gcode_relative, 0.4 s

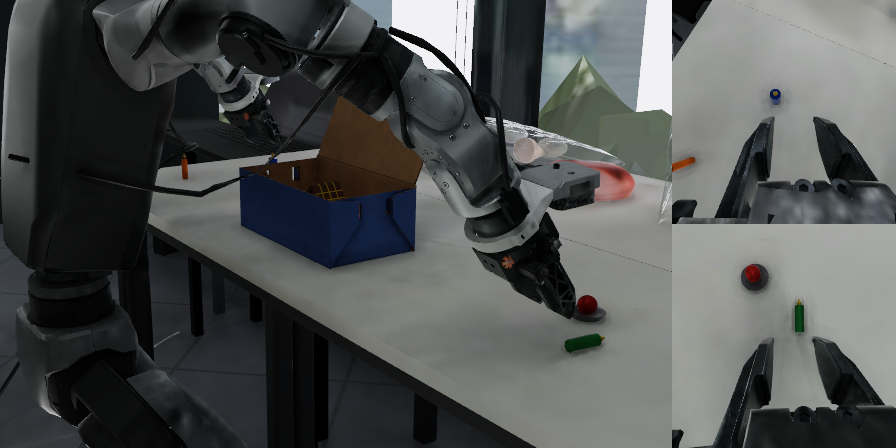R 252 -412 49, 59 -4 -81, -11 -99 -4, 35. L 371 309 72, 59 21 -78, 38 -92 4, 37. Camera -313 -909 326, 54 80 -27, 83 -56 0

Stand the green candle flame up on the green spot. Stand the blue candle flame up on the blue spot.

T1 G91 G1 X0.0 Y0.0 Z-0.4 A-0.3 B0.1 C-0.2 S33.6
T2 G91 G1 X3.6 Y9.4 Z-5.8 A0.4 B0.7 C5.5 S36.2
